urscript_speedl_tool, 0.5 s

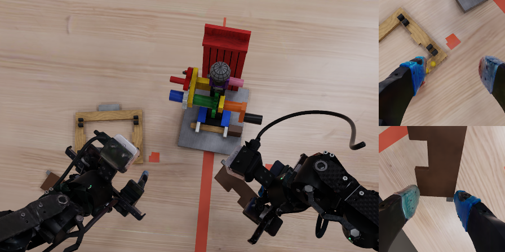R 112 833 154, -30 95 2, 55 16 82, 34. L -98 836 223, 44 70 56, 76 5 -65, 50. Camera 909, 0 94 33, 100 0 0

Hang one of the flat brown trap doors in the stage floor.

speedl(in_tool([0.061, -0.008, 0.049, 0.15, -0.14, 0.49]), a=5) # right
rq_move(255) # right
speedl(in_tool([0.050, 0.084, 0.021, -0.18, 0.91, 0.48]), a=5) # left
rq_move(117) # left
